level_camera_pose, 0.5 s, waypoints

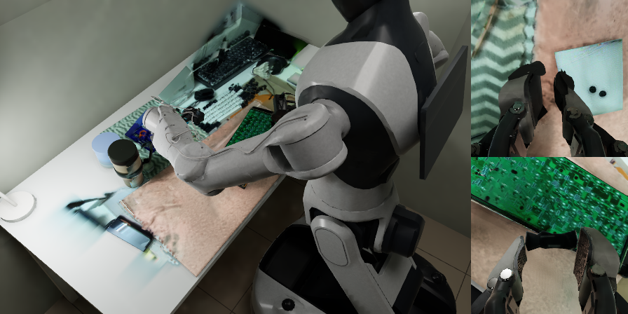R 134 1013 1009, -76 64 8, -4 -17 98, 49. L -161 1082 958, 25 90 36, 82 0 -57, 8. Camera 1107, 0 76 65, 100 0 0
R534753502424564508496483598049 L460770490525590536582500443008

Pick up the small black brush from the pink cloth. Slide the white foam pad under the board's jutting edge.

R534753502424565508496483598039 L468772484524591534581500441000
